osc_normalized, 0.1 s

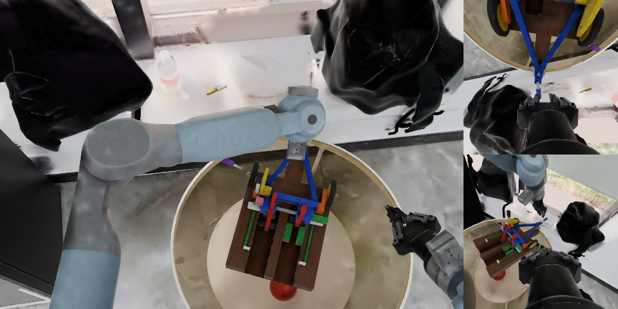R 509 -168 321, 57 47 -67, 78 -56 28, 3. L 717 79 191, 51 7 -86, -24 97 -7, 28. Camera 129 17 1232, 37 15 -92, 39 -92 0

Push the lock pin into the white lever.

[-0.024, 0.082, 0.033, -0.064, -0.030, 0.026, 0.96, -0.026, 0.029, -0.014, -0.038, 0.032, 0.061, 0.45]
